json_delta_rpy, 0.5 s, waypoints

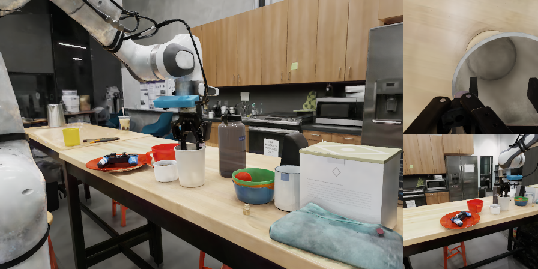R 502 -32 104, -1 1 -100, 2 100 1, 55. Camera -180 -481 282, 85 51 -15, 51 -86 -4

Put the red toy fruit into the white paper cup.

{"arm": {"position": {"x": -10.8, "y": -44.9, "z": 56.1}, "rotation": {"roll": 5.5, "pitch": 0.3, "yaw": -8.5}, "grip": 0.63}}
